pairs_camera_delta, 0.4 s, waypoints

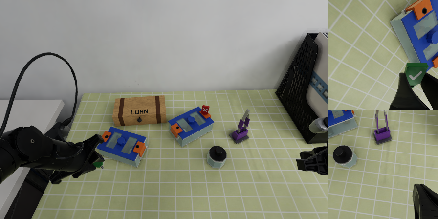R 333 109 431, -4 14 99, 99 -10 5, 0. L -184 139 494, 27 36 90, 72 -69 6, 23. Camera 567, -3 -67 -74

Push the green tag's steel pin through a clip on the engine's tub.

R: position x=+0 y=+0 z=+0 rotation rx=-0.1 ry=+0.0 rz=+0.0 | L: position x=+25 y=-63 z=+55 rotation rx=+29.0 ry=-2.9 rz=+11.9 grip=-11
